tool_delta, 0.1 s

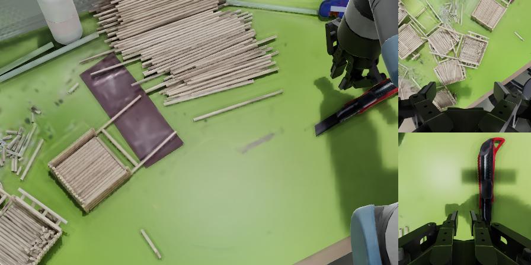R 244 729 443, 0 100 0, 47 0 -88, 19. L -313 487 154, -2 100 -3, 96 1 -27, 85. Camera 792, 0 91 42, 100 0 0

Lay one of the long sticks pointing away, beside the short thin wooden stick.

R440466506500500506499 L500500500
